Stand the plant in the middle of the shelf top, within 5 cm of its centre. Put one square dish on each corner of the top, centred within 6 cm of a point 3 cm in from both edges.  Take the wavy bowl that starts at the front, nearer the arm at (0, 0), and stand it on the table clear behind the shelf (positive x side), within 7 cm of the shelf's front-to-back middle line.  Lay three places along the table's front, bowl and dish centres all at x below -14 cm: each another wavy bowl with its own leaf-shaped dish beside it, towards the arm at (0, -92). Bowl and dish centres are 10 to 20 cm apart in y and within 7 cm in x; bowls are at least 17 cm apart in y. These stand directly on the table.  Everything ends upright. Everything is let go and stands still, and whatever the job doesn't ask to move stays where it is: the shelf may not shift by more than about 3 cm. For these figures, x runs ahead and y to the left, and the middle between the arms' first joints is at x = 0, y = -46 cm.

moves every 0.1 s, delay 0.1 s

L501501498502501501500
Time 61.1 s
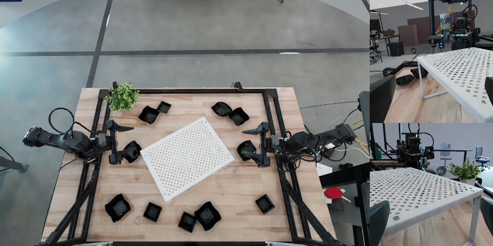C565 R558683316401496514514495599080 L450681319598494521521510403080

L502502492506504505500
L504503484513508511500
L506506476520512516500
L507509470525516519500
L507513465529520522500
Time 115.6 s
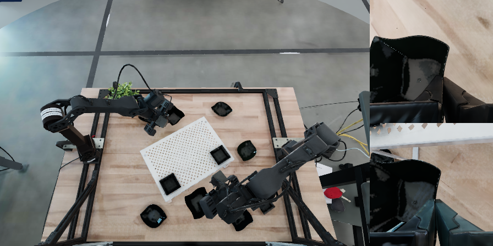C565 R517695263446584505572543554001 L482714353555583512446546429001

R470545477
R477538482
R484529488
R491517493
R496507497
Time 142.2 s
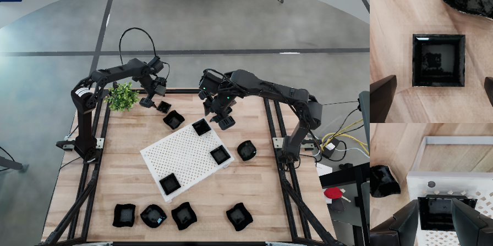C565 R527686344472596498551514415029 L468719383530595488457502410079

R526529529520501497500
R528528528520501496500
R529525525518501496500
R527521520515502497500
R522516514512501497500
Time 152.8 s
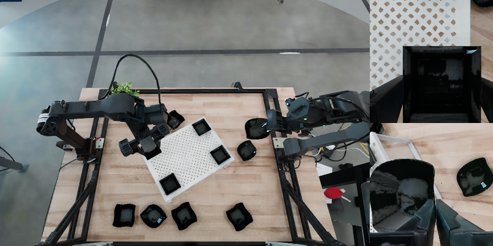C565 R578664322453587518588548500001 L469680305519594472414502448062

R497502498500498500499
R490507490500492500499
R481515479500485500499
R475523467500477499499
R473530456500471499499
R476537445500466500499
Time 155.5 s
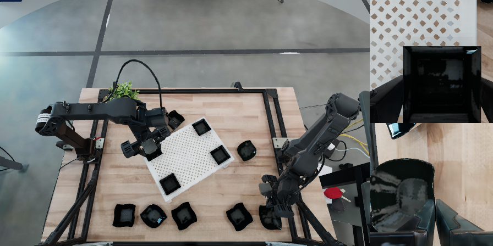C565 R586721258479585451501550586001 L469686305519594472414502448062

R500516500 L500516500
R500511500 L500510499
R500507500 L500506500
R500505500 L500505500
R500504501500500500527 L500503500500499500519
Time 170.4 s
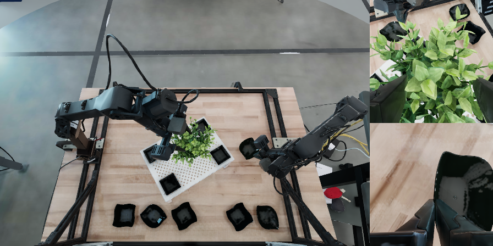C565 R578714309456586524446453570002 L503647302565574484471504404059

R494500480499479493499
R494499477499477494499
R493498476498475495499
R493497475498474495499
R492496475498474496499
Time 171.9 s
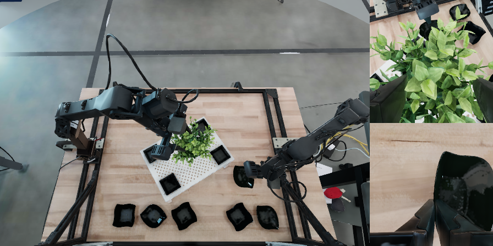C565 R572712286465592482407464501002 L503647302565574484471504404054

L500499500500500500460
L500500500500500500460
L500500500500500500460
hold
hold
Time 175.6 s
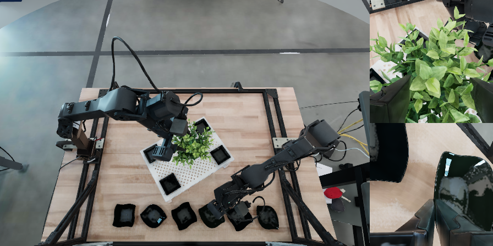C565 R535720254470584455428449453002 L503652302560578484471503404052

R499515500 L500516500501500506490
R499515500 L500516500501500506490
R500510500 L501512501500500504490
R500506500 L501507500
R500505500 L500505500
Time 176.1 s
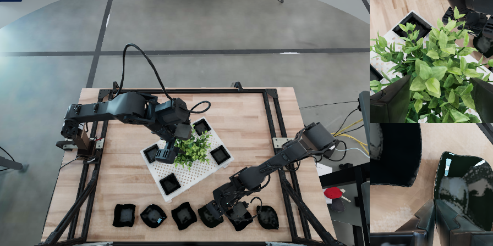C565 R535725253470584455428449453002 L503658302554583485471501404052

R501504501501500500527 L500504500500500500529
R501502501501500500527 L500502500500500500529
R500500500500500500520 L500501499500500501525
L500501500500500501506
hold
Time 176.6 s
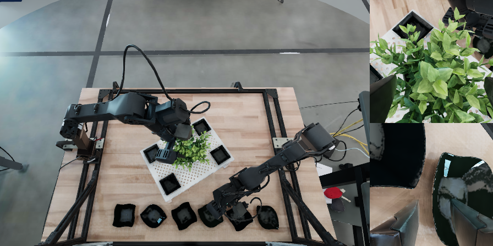C565 R535726253470584455428449452027 L503658302554582485471501404079

L500502501
L500502500
R502497503 L500496499500500498500
R503493505 L500490500500500496500
R504491505 L500486501500500495500
R504490505 L500486500499500495500
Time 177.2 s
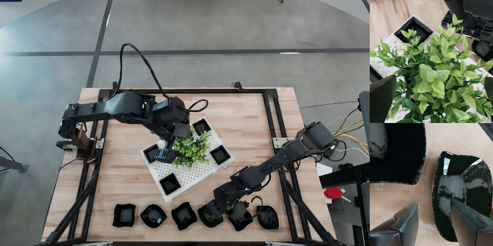C565 R536724255470584455428449453027 L503655302558580484471502404079

R504492505 L500486500499500495500
R503492505 L500487500499500495500
R503491504 L500486500499500495500
R504491505 L500486500500500495500
R504491505 L500486500500500495500
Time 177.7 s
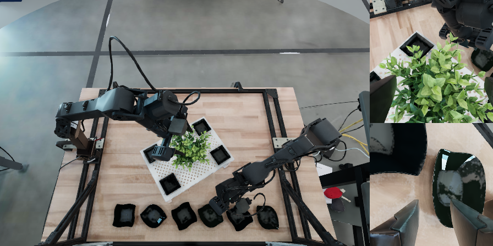C565 R538720257470584455428449453027 L503648302565574484471504404079

R503491504 L500488500500500495500
R503492504500500500540 L500489499499501496500
R502492504500500500540 L500490500499501497500
R501495502500500500539 L501493500
R501498501500500500519
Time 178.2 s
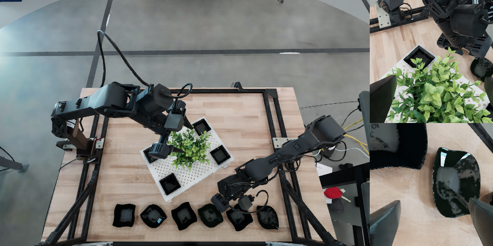C565 R539716259470584455428450453065 L503642302570569483471505404079

R501500500500500501508
R500500500
hold
hold
hold
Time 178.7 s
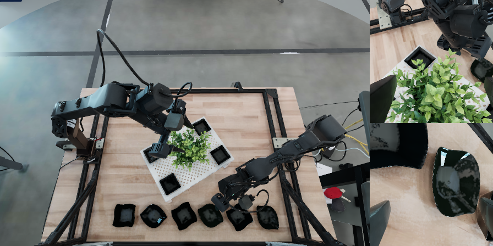C565 R539716259470584455428449453079 L503642302570569483471505404079

L495501500
L482501502500499502500
L465503504501499504500
L449506506501499506500
L436512507501499507500
L429517507500498508500
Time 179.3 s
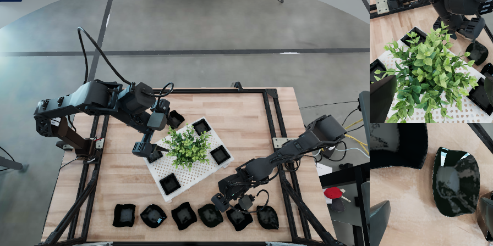C565 R539716259470584455428449453079 L487643304566574484472504404079

L427523507500498509500
L428527506500498509500
L434530505500498508500
L444529504500499507500
L457524503500499505500
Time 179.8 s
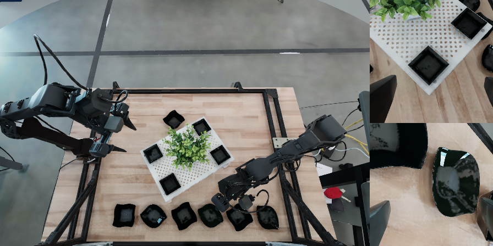C565 R539716259470584455428449453079 L452655306555582485474500403079

L475516502500499503500
L490506500
L498501500
hold
hold
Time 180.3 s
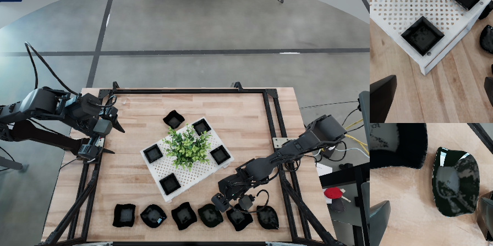C565 R539716259470584455428449453079 L443660307552584485475499403079

hold
hold
R501495502499501499500
R507483505498505499500
R515469511495509498500
R523458516492513497500
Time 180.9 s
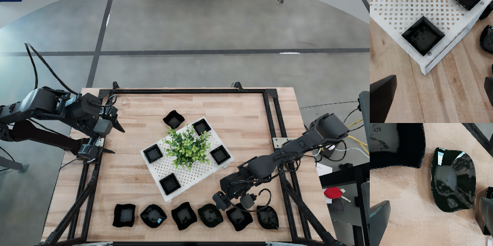C565 R541709261468583455425448459079 L443660307552584486475499403079

R529454520491516496500
R535455522490517496500
R538461522490516497500
R535470522491515497500
R529478517493512497500
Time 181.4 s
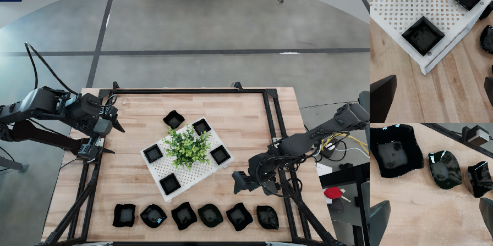C565 R558688271459577452415448489079 L443660307552584486475499403079

R518487511495507498500
R508495504498503499500
hold
hold
hold
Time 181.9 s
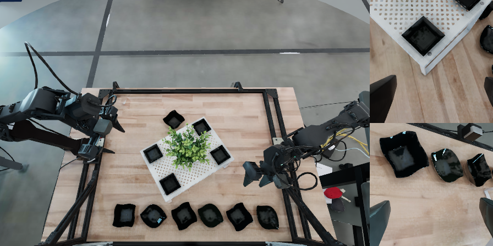C565 R562685274457576452414449497079 L443660307552584486475499403079

hold
hold
hold
hold
hold
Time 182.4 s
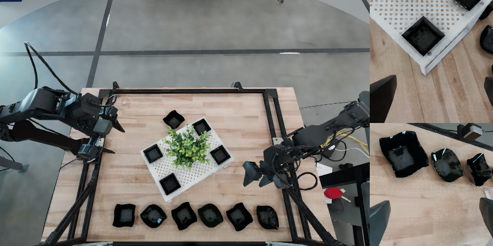C565 R562685274457576452414450497079 L443660307552584486475499403079

hold
hold
hold
hold
hold
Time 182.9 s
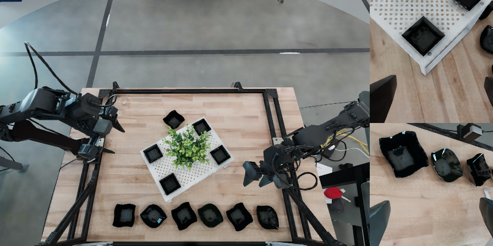C565 R562685274457576452414449497079 L443660307552584486475499403079

hold
hold
hold
hold
hold
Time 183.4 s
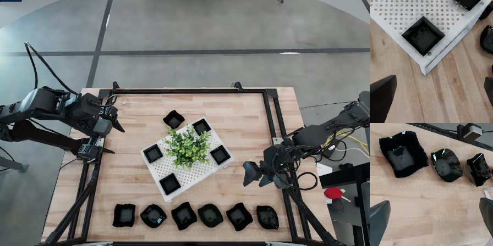C565 R562685274457576452414449497079 L443660307552584486475499403079

done
